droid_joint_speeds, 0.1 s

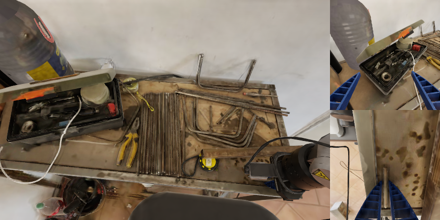R joints 43 -112 -54 -137 76 -76 49, 237 -308 14, 0 0 -100, 100 0 0, 13. L joints 44 57 76 -89 -39 -81 -25, 238 520 207, 86 -44 -26, -46 -89 -1, 102. Camera 124 11 622, 48 5 -87, 9 -100 0

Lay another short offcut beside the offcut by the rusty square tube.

[-0.14, 0.07, -0.13, 0.04, -0.18, -0.23, -0.05, 0.88, 0.00, 0.00, 0.00, 0.00, 0.00, 0.00, 0.00, 0.00]
